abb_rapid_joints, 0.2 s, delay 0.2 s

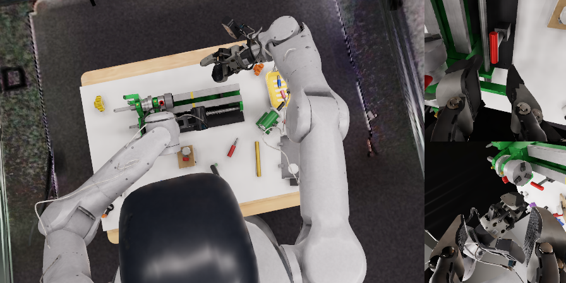R joints -175 78 96 -33 142 -17 79, 529 -117 226, 0 89 -45, -32 -43 -84, 61. L joints 45 -77 -29 -89 67 -32 -85, 403 33 126, 26 -2 -97, -97 1 -26, 22. Camera 155 -49 1361, 14 -3 -99, -20 -98 0
T_ROB_R: MoveAbsJ [-175.3,78.0,96.0,-33.5,142.2,-17.3,78.9], vmax, fine, tool0;
T_ROB_R: g_MoveTo 61.1;
T_ROB_L: MoveAbsJ [45.3,-77.0,-28.6,-89.0,66.9,-32.5,-85.2], vmax, fine, tool0;
T_ROB_L: g_MoveTo 21.5;

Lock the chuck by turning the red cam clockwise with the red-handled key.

T_ROB_R: g_MoveTo 60.9;
T_ROB_L: MoveAbsJ [43.2,-76.2,-25.5,-86.8,67.0,-31.2,-82.1], vmax, fine, tool0;
T_ROB_L: g_MoveTo 21.2;
